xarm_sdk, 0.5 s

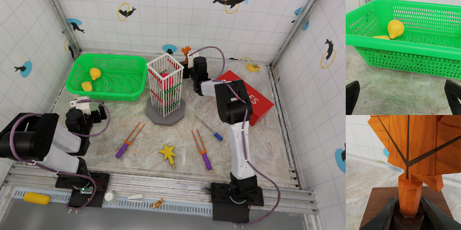R 618 -76 87, 88 35 -32, 37 -93 0, 28. L 317 343 81, 94 16 -29, 18 -98 5, 96. Camera -156 -47 829, 52 2 -85, 8 -100 2
right.set_servo_cartesian([618.4, -75.7, 86.8, 179.4, -71.5, 22.5])
right.set_gripper_position(248)
left.set_servo_cartesian([316.8, 342.8, 81.0, 170.6, -73.0, 19.4])
left.set_gripper_position(850)

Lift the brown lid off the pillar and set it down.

right.set_servo_cartesian([622.3, -70.7, 67.1, 180.2, -75.0, 20.2])
right.set_gripper_position(187)
left.set_servo_cartesian([316.9, 342.8, 81.2, 170.5, -73.1, 19.5])
